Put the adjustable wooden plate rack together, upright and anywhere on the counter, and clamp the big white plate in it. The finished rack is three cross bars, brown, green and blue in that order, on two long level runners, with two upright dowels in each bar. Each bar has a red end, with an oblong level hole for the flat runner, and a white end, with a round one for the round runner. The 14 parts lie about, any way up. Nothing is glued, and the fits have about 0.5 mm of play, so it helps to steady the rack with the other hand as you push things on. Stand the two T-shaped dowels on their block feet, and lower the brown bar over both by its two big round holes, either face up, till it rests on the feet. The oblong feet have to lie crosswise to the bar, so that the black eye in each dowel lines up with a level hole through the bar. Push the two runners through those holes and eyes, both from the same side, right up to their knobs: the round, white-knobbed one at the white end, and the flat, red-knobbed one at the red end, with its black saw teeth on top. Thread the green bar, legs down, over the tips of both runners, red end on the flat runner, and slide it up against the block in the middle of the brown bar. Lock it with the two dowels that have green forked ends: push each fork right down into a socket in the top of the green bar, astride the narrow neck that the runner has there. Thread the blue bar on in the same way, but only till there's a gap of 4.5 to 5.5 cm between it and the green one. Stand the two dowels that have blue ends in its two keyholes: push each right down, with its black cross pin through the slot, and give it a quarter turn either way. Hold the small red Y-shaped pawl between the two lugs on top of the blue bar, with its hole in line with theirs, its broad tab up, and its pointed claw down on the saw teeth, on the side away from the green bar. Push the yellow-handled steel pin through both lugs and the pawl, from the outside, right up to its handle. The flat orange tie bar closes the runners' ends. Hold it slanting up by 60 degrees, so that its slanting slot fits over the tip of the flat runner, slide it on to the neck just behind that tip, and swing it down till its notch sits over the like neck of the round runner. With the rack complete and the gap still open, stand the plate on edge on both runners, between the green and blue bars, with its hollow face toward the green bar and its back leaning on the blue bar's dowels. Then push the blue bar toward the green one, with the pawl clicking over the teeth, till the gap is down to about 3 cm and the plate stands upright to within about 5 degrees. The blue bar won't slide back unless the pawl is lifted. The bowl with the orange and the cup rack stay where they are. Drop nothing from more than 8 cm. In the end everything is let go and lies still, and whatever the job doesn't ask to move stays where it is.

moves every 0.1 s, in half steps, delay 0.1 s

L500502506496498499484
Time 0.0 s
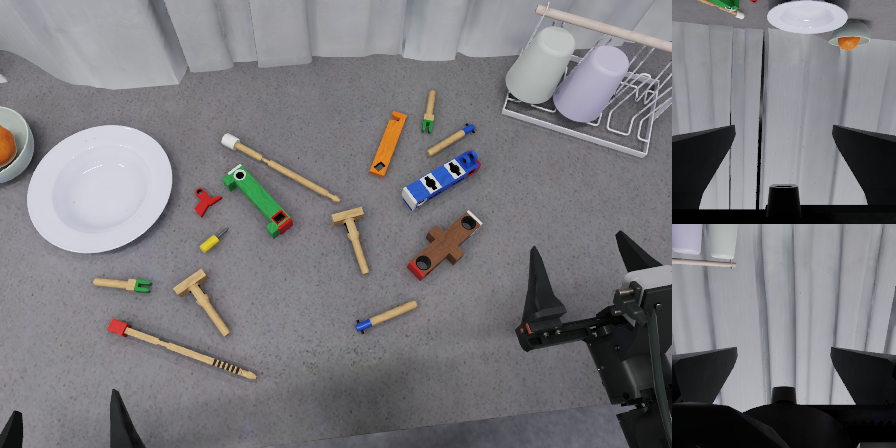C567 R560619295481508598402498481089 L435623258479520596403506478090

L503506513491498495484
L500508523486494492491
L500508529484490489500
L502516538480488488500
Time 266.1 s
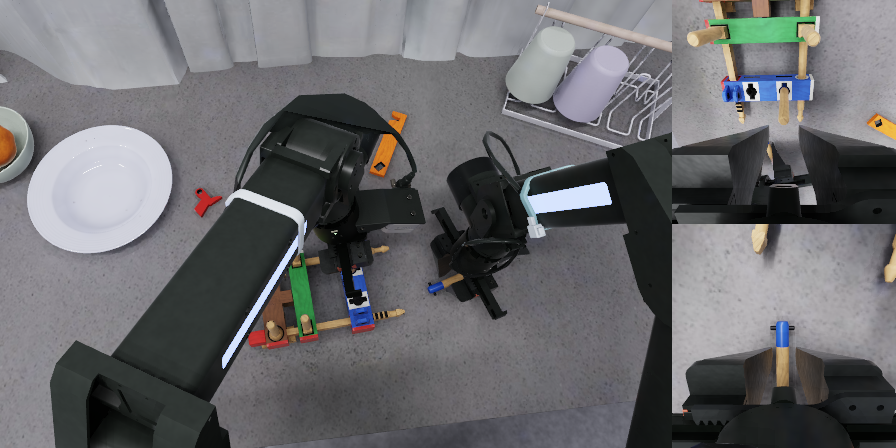C567 R540688301486599493464502593011 L503656305518598504484499599027

R501500498498500499490
R501500498498500499490
R501500498500500500490
hold
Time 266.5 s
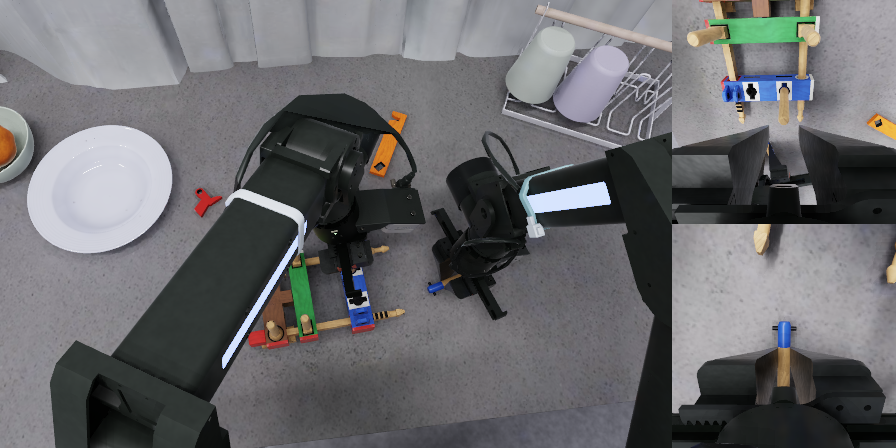C567 R541688301487599492464502593011 L503656305518598504484499599027

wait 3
R499486502 L488488492497498495500
R498472501 L477474487496494493500
R494456500504494501490 L460454481495488488500
R492448498506490500490 L451440476496486484500
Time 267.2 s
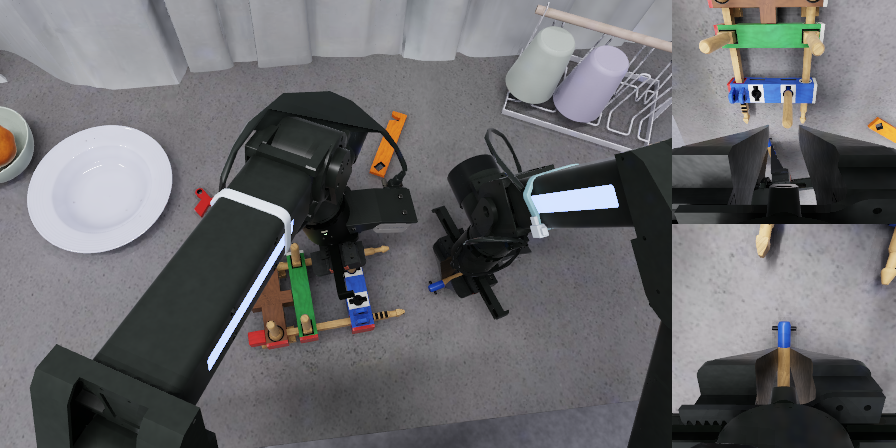C567 R540684301486599494463501593011 L499652303522598502481502598027

R488454497511484499490 L450438470494486484500
R487464494513482497490 L452440470494486484500
R487474494513482497490 L460448470494488486500
R484474500517478498490 L459448470494488486500
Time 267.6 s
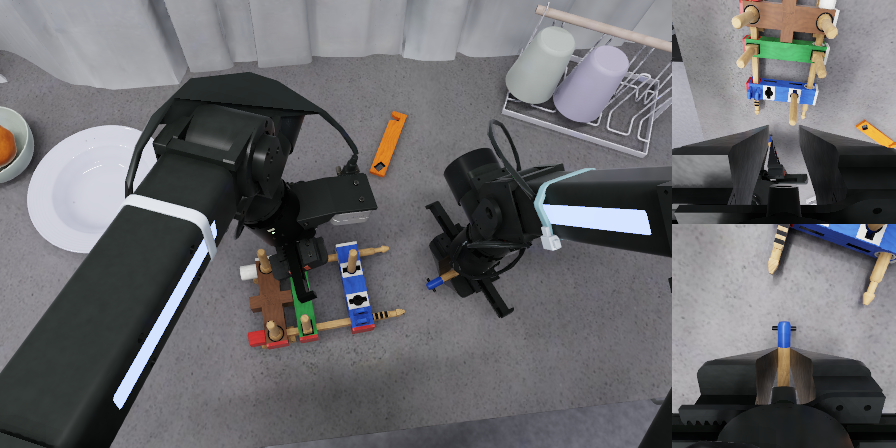C567 R538676300487599499453495588011 L490641299531595502472508596027

R479474502523474500490 L457446469494486484500
R482480505519480499490 L469462477495490488500
R479480507521478500490 L478468482496494491500
R476478504525474499490 L481470478496494491500
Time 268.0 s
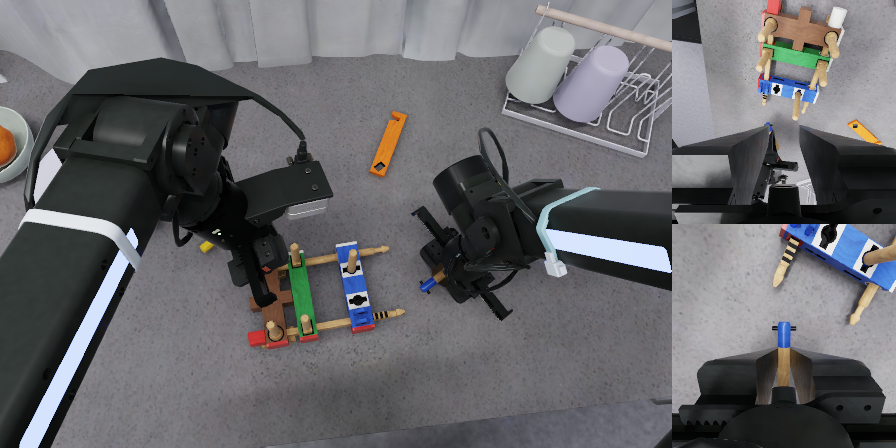C567 R534673299487599508441486580011 L484633295538592501466513593027

R470474502529468500490 L484476483498496493500
R469472506529466500490 L492486492
R469472508529466500490 L501498496
R469472508531466500490 L503498497
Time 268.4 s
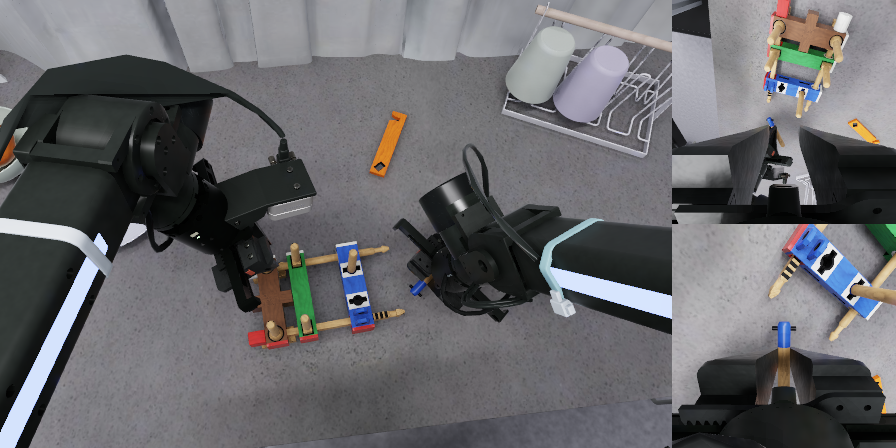C567 R529669298484596521426474562011 L481630294541591501464515592027

R469474506531466500490 L503498497
R469474508531466500490 L503498497
R467474507531468500490
R467472507531468500490
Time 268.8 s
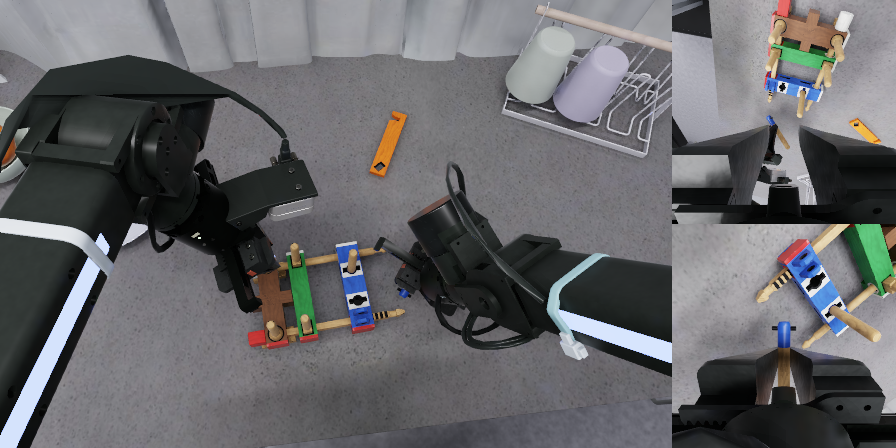C567 R524666298478592533415465540011 L482630294541591501464515592027

R465472507533466501490
R464472509533466501490
R464472509532466503490
R462472508532466503490
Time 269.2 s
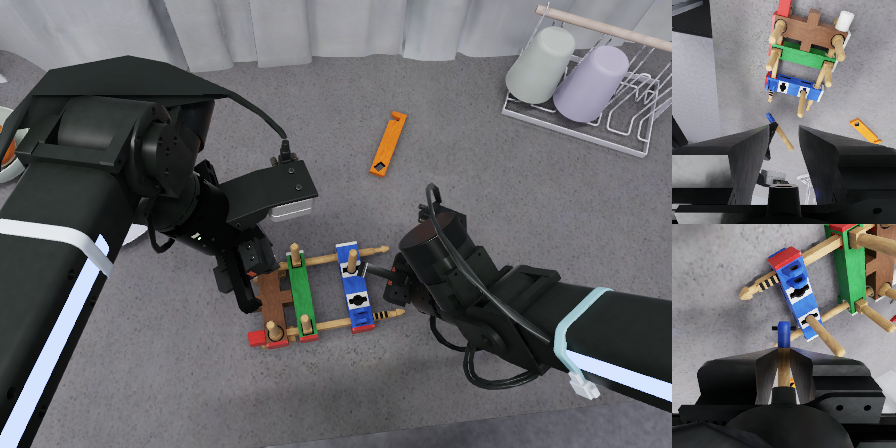C567 R519662297470585542409461515011 L482630294541591501464515592027

R462472508532466503490
R462472508532466503490
R463472506532466503490
R461472506532466503490
